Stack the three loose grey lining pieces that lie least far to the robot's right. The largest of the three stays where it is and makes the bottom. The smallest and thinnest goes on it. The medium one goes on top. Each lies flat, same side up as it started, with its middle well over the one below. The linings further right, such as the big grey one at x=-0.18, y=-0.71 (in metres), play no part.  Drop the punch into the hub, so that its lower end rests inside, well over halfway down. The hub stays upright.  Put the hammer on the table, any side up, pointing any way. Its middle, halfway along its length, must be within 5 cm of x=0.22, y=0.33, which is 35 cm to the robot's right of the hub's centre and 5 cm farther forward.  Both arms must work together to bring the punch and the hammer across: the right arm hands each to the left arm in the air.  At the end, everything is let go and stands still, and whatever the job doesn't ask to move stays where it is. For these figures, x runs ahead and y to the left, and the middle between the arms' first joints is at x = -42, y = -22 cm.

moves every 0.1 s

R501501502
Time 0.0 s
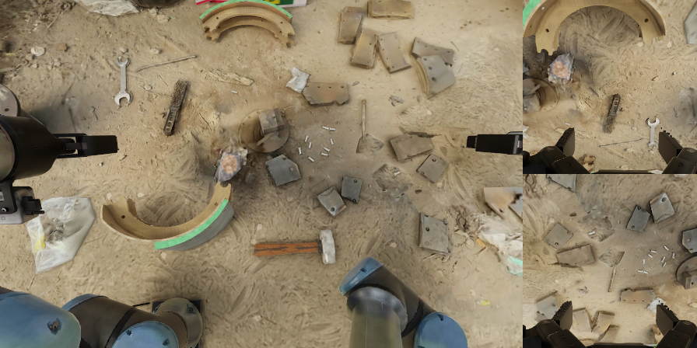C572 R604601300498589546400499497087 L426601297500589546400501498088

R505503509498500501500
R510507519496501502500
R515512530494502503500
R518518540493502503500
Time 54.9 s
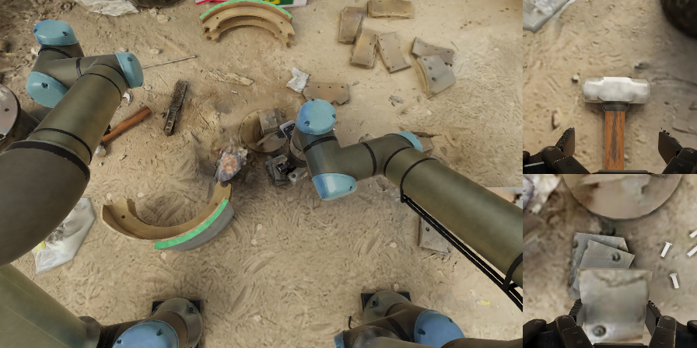C572 R527688315500600500586500551065 L368685352478596480433500575088

R492501502
hold
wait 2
R497504502
R494507504
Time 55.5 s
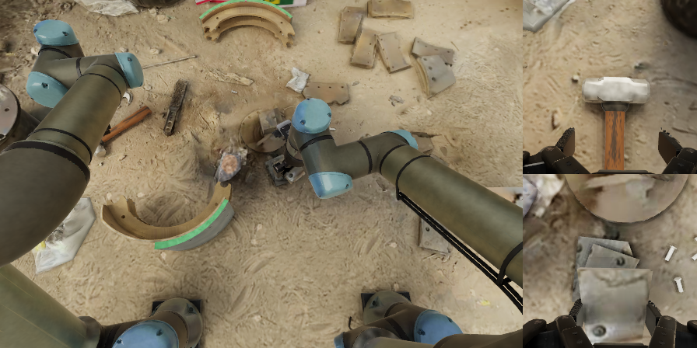C572 R526689315500600499586501551065 L368685352478596480433500575088

R491510506
R491510506
R491512506
R492512506
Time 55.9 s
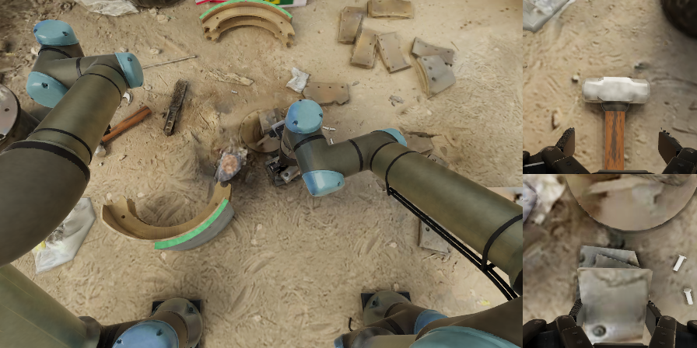C572 R523693317500600499586501551065 L368685352478596480433500575088

R494513505
R496513503
R498510502
R499507500
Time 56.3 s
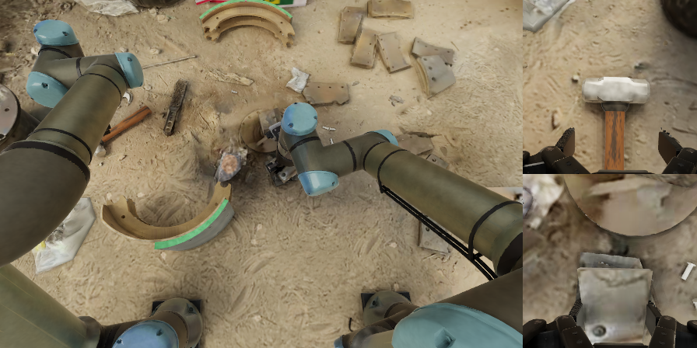C572 R521697319500600500586500551065 L368685352478596480433500575088

R500504499500500500522
R500502499500500500522
R500501500500500500522
R500500500500500500516
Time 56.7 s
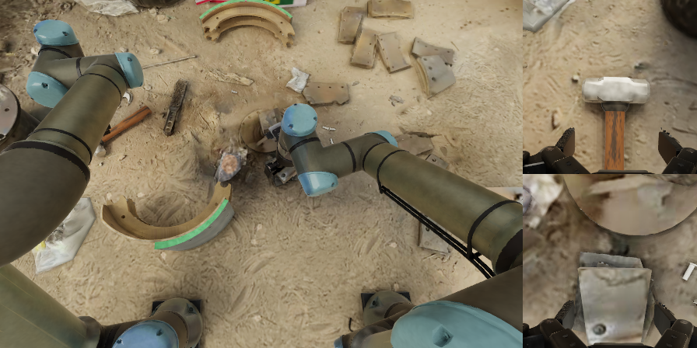C572 R521697318500600500586500551086 L368685352478596480433500575088

R500496500
R500492500
R500487500
R500485501
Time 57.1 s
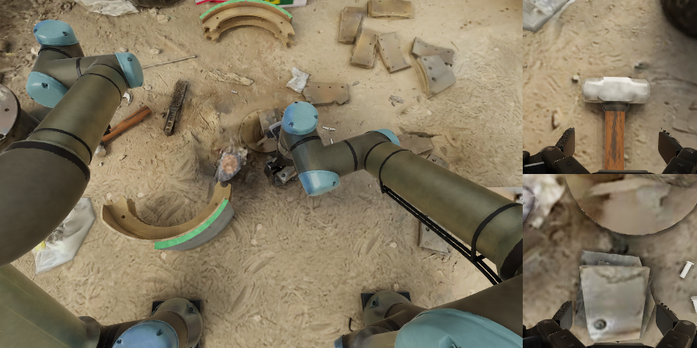C572 R521695318500600500586501551087 L368685352478596480433500575088

R500484501
R500484501
R500484501
R500484501
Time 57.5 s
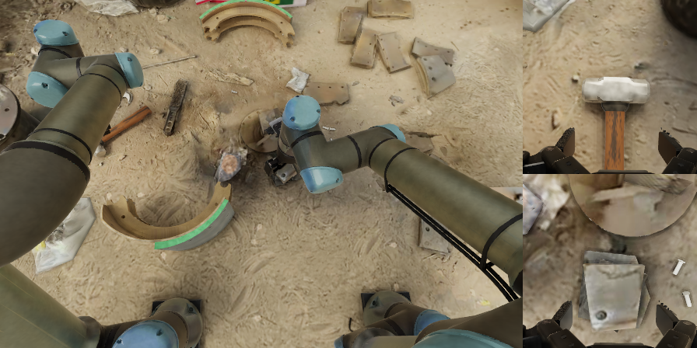C572 R521689318500600500586501551087 L368685352478596480433500575088

R500484501
R500483501
R500483501
R500484501
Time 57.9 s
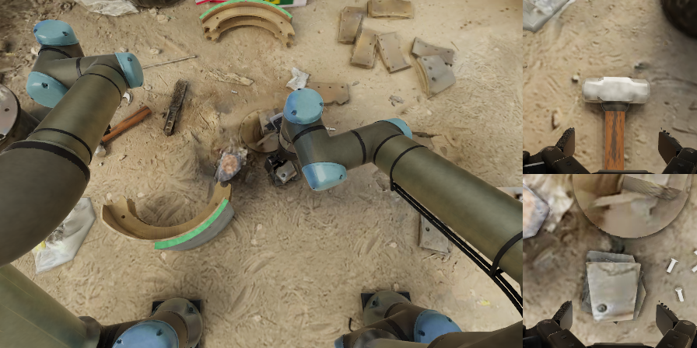C572 R521684318500600500586501551087 L368685352478596480433500575088

R500490500
R500495501
hold
hold
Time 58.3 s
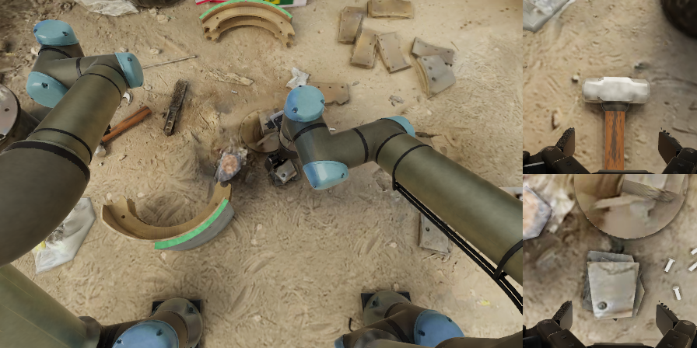C572 R521682318500600500586500551087 L368685352478596480433500575088

hold
hold
hold
hold
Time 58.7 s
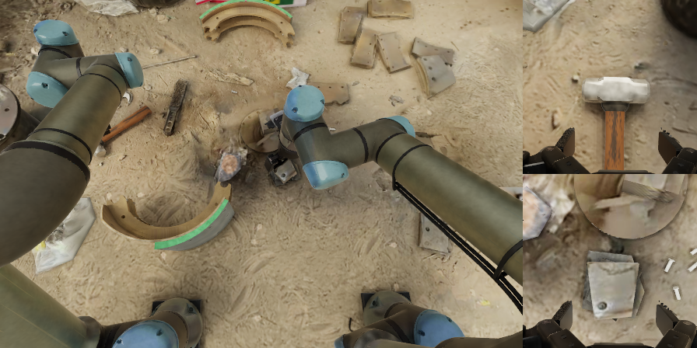C572 R521682318500600500586500551087 L368685352478596480433500575088

hold
hold
hold
hold
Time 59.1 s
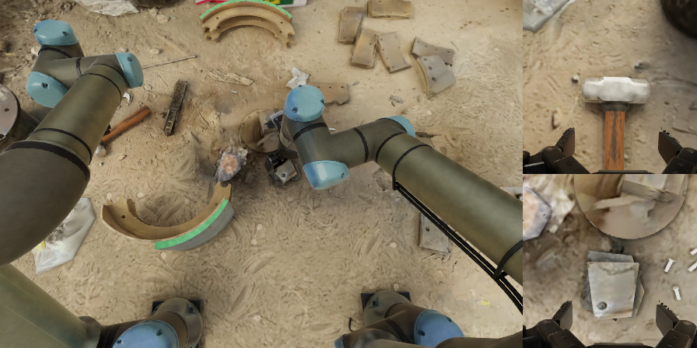C572 R521682318500600500586500551087 L368685352478596480433500575088

hold
hold
hold
hold
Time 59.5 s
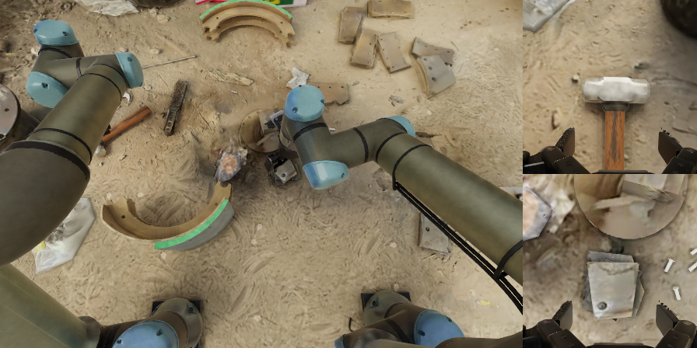C572 R521682318500600500586500551087 L368685352478596480433500575088

done
